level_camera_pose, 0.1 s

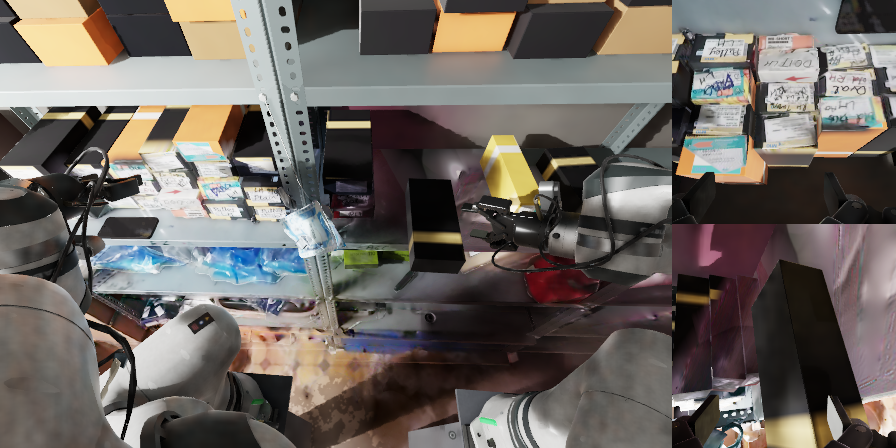R 291 606 435, -69 48 55, 44 87 -22, 89. L -450 432 431, 7 54 84, -100 0 8, 89. Camera 711, -3 81 58, 100 4 0
R573651359431548555544587478089 L388608358507554584400500508089

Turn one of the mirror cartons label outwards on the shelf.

R578659351421530554527595487089
